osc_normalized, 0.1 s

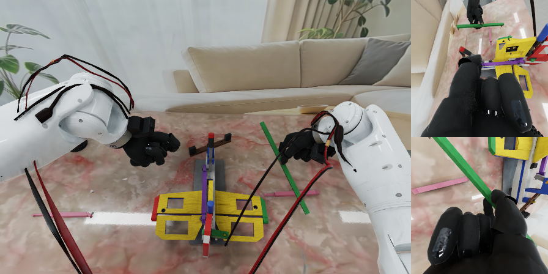R 511 -245 144, -21 86 -46, -56 28 78, 7, tips 9 -147 182, 14 -152 176, -26 -133 97, -14 -131 88, 7 -125 77. L 477 56 261, 32 -94 -14, -19 9 -98, 0, tips -25 146 185, -27 136 175, -41 124 94, -31 126 85, -12 122 85. Camera 96 -12 689, 68 -1 -73, 0 -100 1

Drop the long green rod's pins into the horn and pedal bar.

[-0.029, 0.126, 0.027, 0.082, 0.116, -0.073, 1.00, 0.000, 0.000, 0.000, 0.000, 0.000, 0.000, 0.000, 0.000, 0.000, 0.000, 0.000, 0.000, 0.000, 0.000, 0.000, -0.006, 0.011, -0.017, 0.002, 0.004, 0.003, 1.00, 0.000, 0.000, 0.000, 0.000, 0.000, 0.000, 0.000, 0.000, 0.000, 0.000, 0.000, 0.000, 0.000, 0.000, 0.000]
